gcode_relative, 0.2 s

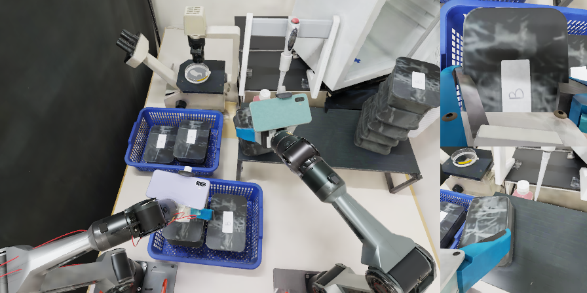R 405 -81 250, 76 18 -62, 24 -97 1, 108. L 175 121 132, 42 -18 -89, -7 -98 17, 121. Camera -81 7 915, 53 3 -85, 6 -100 0

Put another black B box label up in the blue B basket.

T1 G91 G1 X0.1 Y-0.1 Z0.4 A0.0 B0.0 C0.0 S109.5
T2 G91 G1 X-0.4 Y0.0 Z-0.4 A0.0 B0.0 C0.0 S102.1
